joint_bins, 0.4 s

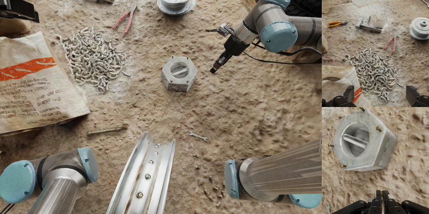R joints 86 -79 112 -107 -71 -234, 445 -224 112, -25 34 -91, 69 -60 -41, 6. L joints -75 -54 -112 -74 82 -168, 382 343 450, 51 0 -86, 1 -100 1, 88. Camera 72 3 770, 29 0 -96, 2 -100 0

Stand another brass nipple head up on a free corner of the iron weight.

121 123 134 127 144 99 1 128 128 128 128 128 128 255
